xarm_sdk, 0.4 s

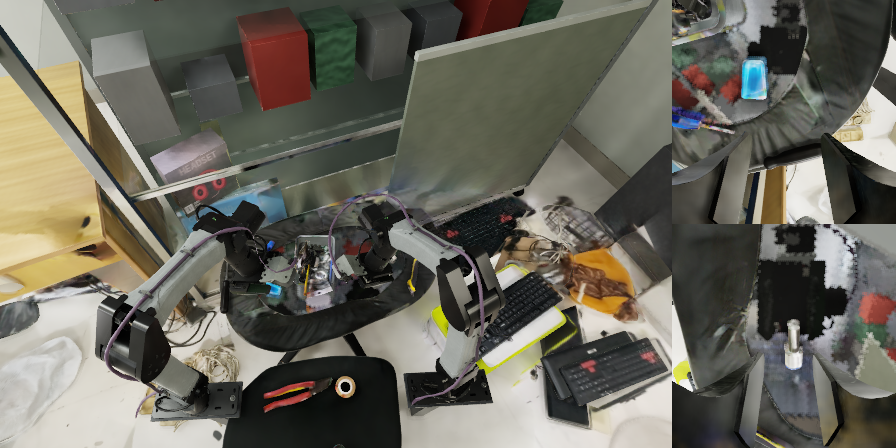R 281 -142 451, -17 33 -93, 92 38 -3, 40. L 241 158 538, -10 -35 -93, -96 27 0, 56. Camera -150 -11 1383, 56 -4 -83, -5 -100 1
right.set_servo_cartesian([280.6, -142.1, 451.2, -178.3, -21.9, 111.9])
right.set_gripper_position(395)
left.set_servo_cartesian([241.1, 158.5, 537.8, 179.7, -21.3, -105.5])
left.set_gripper_position(549)

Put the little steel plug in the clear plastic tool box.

right.set_servo_cartesian([283.0, -144.7, 430.3, -179.5, -21.7, 112.7])
right.set_gripper_position(390)
left.set_servo_cartesian([241.2, 158.6, 537.8, 179.8, -21.3, -105.5])
left.set_gripper_position(544)
